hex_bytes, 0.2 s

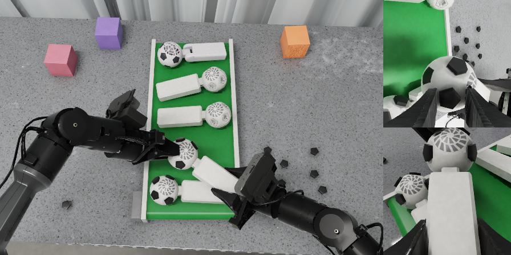R 59 717 214, -74 50 46, 55 6 83, 44. L -53 677 266, 75 65 11, 66 -75 -8, 29. Camera 850, -1 91 42, 100 1 0

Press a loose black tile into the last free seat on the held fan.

8067FA7FF800800800FFF7F480D8017FE8067F8B84
